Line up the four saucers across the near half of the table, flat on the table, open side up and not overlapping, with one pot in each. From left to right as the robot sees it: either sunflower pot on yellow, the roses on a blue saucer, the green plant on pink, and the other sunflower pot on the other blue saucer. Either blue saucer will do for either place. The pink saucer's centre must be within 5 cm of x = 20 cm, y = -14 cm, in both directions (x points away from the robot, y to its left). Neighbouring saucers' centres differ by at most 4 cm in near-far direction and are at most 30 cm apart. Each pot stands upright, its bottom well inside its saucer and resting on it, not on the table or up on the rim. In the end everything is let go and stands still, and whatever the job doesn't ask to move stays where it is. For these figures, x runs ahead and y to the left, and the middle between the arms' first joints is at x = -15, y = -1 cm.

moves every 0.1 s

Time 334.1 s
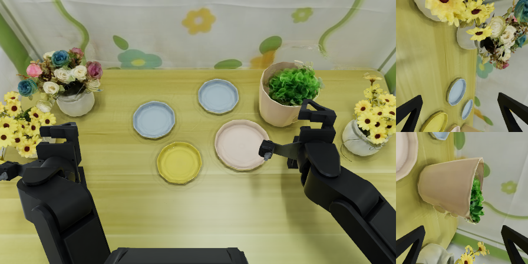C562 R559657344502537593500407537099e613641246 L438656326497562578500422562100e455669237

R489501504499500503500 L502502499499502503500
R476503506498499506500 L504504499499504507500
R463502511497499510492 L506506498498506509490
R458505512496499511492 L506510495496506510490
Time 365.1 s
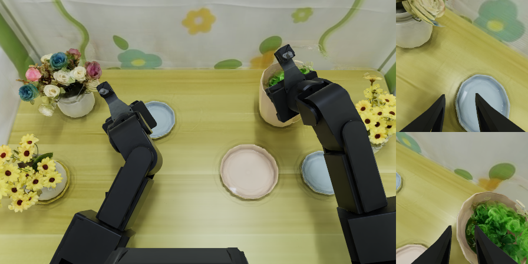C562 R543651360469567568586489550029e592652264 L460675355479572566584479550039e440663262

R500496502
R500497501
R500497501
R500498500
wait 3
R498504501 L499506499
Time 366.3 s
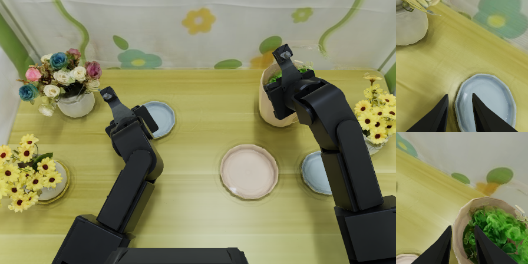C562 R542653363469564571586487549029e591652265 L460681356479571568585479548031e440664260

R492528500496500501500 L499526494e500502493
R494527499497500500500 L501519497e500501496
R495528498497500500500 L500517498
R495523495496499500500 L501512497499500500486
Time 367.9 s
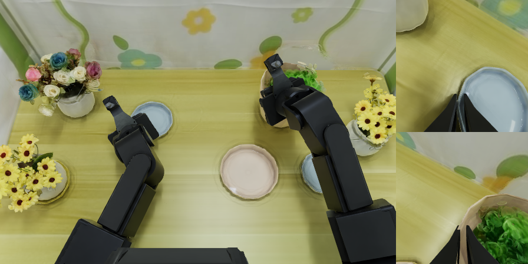C562 R540661364469565569586488549008e589653264 L459687356478571567584479549009e440664258

R500503499 L502503498499500499491
R500503499 L500503498499500500493
R500503499 L501503499499500500493
R500503499 L501503499499501500493
R500498499 L500499499
R500493499 L500494499
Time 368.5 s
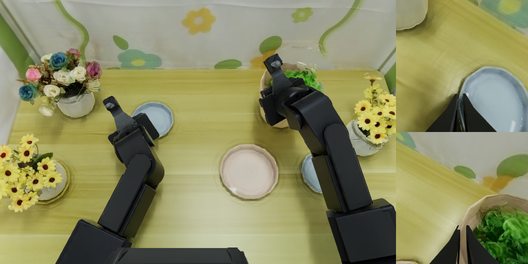C562 R540661364469566568586489549008e589653264 L460687355479572567584478549008e441665258

R500484500 L498487500
R500474501 L498479501
R500465503503500501494 L498471505
R500458505505500501494 L496464509505500502493e485492518
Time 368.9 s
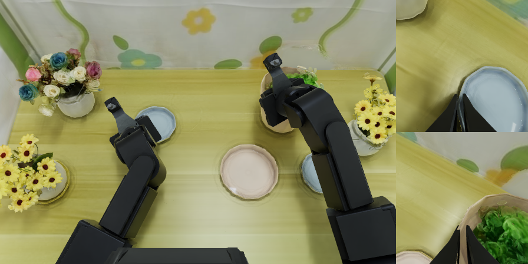C562 R540661361470572563586491550008e589653265 L462686351481576561584480551008e440664259

R498460507507499501494 L493468512506500502493e486492517
R498462510510499502494 L493470516508501503493
R499467509509499502494 L494477513507500501493
R500470507508500501494 L495479512506500501493
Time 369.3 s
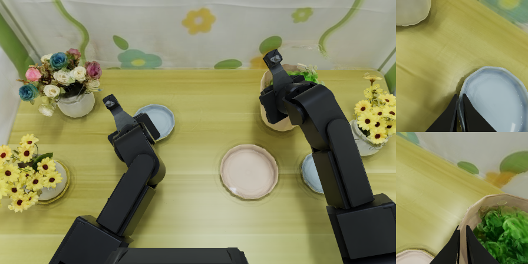C562 R540659361470571563586492550008e589652266 L461684352480576562584481551007e438663261

R501471508508500501494 L495479511506500501493
R500470508508500501494 L495479511506500501493
R501476507506500501494 L495483510505500501493
R502486504504500500494 L496490506503500501493
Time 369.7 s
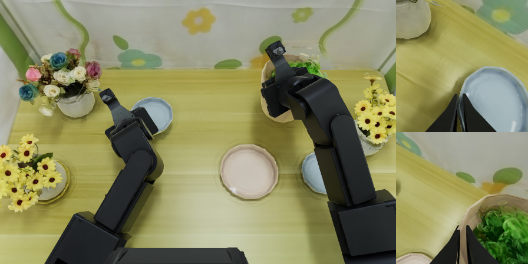C562 R539652363469567567586490550008e589652267 L460679354480573565584479550007e437663262

R502496501 L499496502
L499498501
hold
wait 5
R495501489 L500501491
